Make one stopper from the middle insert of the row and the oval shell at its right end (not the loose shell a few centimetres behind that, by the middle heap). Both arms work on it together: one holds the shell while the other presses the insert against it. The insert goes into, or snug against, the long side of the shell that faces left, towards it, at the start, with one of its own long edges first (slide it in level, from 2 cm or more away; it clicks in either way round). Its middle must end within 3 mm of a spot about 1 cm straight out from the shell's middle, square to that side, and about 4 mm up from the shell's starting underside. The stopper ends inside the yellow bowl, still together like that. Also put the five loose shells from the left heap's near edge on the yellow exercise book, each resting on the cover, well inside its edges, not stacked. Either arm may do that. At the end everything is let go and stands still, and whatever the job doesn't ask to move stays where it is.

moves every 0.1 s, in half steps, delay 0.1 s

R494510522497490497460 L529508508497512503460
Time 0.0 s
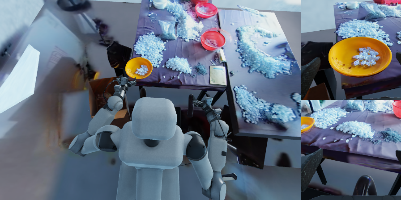C562 R588751401479526594598502522101e591760245 L459752440522528593597500477101e388762304

R485518543493480492460 L556518516496524506460
R488518544493482492460e596462545 L551516518496522506460e464458554
R488520544493484492461e598448544 L550518521494520507460e462452561
R487530547490480491474 L559518523495526509470
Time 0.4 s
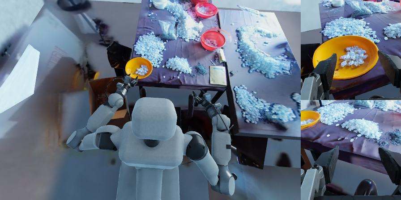C562 R585753409469531590594499533054e604756253 L469755443535531588593502463052e385758311

R491522541491482493486 L553518519496522506484
R491520542493482492500e574446560 L547520520497520508495
R486524549491480493500e583430570 L560522521494526507500e488462565
R491526542491484493500 L550518521496522506500e485456564
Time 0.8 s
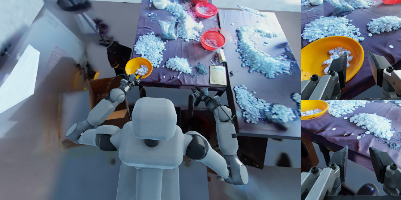C562 R582757418459538583589496546034e620746264 L482759446548536580584504447030e384754322

R491524542493482492500 L546516522497520508500
R485526547493478492500 L560522521494526507500
R494520544493484492500e548428575 L551518520496522506500e509476559
R494524544491484493500e538434577 L547520524496520506500e508468562
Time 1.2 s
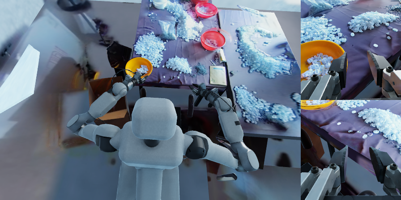C562 R579762426450545574581494558034e631735280 L493762449560541569574506432029e384749334

R492528549492480490500 L559524521497526508500
R495520545493484492500 L548520523496520506500
R491518547493484492500 L548520521496520506500
R486520551493480492500 L557524522495524509500e530470568
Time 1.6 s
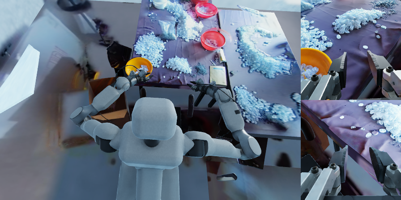C562 R576767435444553563572494569034e635730296 L504766453569546557561506421029e388744346

R491514547494484496500 L550520523496520506500e526464563
R492516549493484494500 L548520523496522506500
R491524551493480492500 L554528521494526507500
R489518546493484494500 L547522524496520506500
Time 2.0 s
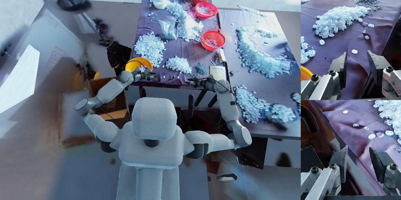C562 R573772443438559551560494579034e630736313 L516771455576551542545506411029e395739358

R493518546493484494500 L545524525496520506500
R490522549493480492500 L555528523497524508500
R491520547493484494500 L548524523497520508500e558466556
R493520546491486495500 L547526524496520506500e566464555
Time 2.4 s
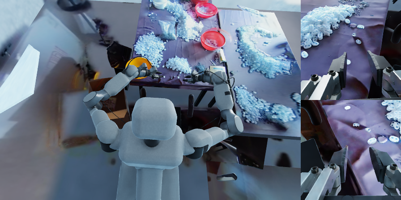C562 R570777452435565539548496587034e623737331 L527776459579555527529504404029e407736370

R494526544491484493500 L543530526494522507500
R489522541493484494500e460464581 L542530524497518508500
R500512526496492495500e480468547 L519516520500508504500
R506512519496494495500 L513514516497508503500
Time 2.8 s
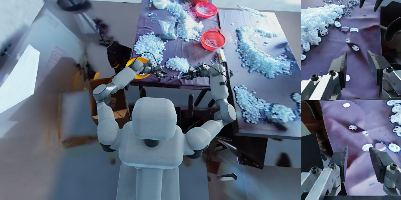C562 R568781459434569528538498593034e615732347 L537781462580558513515503401029e421730379

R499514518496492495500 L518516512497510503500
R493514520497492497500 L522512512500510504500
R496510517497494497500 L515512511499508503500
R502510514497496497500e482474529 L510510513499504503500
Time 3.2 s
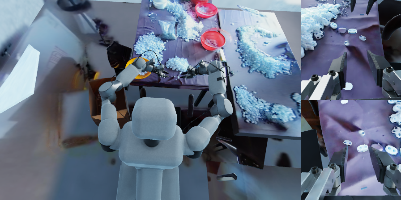C562 R567784463434572523533499595034e610729355 L541783463580560506507501400029e430728383

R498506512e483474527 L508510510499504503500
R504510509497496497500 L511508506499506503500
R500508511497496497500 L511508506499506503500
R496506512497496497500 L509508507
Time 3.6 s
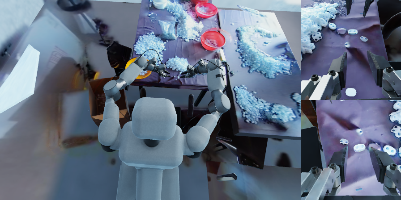C562 R567786465435573520530501596034e606725360 L544785464579561502503500400029e437727385

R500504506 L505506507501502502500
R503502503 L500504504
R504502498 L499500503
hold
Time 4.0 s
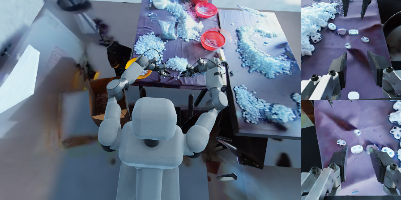C562 R567786466435574518528502596034e603723363 L545786465579561501502500400029e442726385

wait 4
L520498490
L539500480
L551506472
L552516470
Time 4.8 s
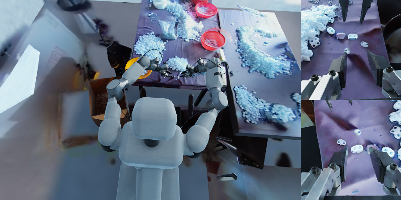C562 R567786466435574518528502596034e603723363 L549785464579562502502501400029e442726385

L545530477
L535542486
L517534495
L508526499
